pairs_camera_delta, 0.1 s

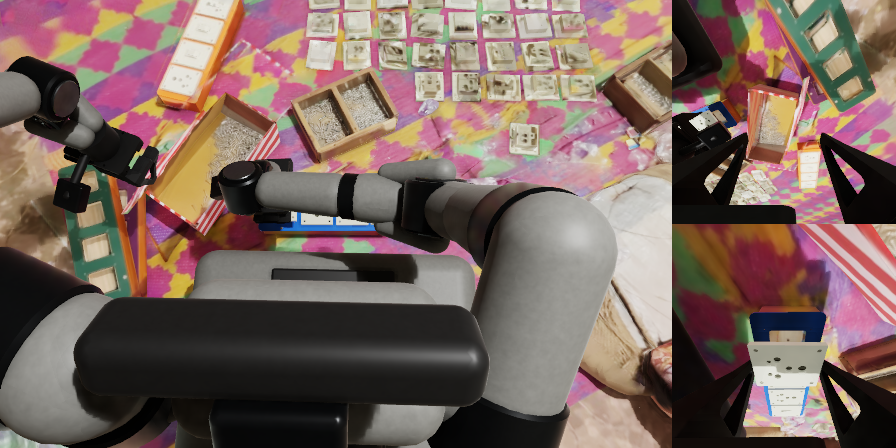R -108 -43 956, 12 30 95, 1 -95 30, 74. L -350 -92 820, 3 30 95, -93 -35 13, 89. Camera 986, -3 -30 -95

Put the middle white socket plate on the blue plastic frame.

R: position x=-2 y=-1 z=+2 rotation rx=+0.4 ry=-0.3 rz=+0.2 grip=-11 | L: position x=+0 y=+0 z=+0 grip=+1
